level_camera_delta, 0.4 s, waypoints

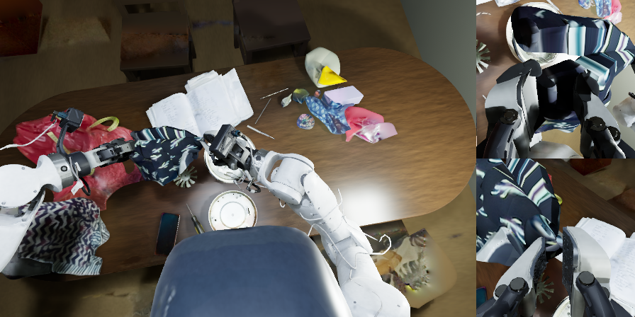R -87 636 236, -87 17 45, 46 1 89, 13. L -277 626 214, 60 59 54, 71 -70 -2, 25. Camera 1030, 0 96 28, 100 0 0

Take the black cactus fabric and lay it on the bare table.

R500501500500500500487 L499500501500500500547
